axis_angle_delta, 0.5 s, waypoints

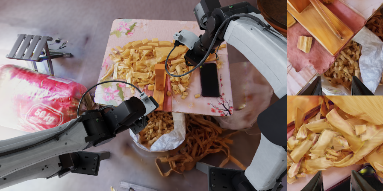R 428 -116 100, 13 16 -98, 86 -50 4, 33. L 207 47 55, 41 -42 -81, -72 -69 0, 35. Camera 90 10 611, 32 8 -94, 11 -99 -5

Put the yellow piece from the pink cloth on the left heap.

right position: -5.7 -3.3 -1.8; rotation: -0.08 -0.11 0.99 28.8; gripper: 3.3
left position: 4.8 3.4 0.3; rotation: -0.59 -0.63 -0.50 17.8; gripper: 3.6
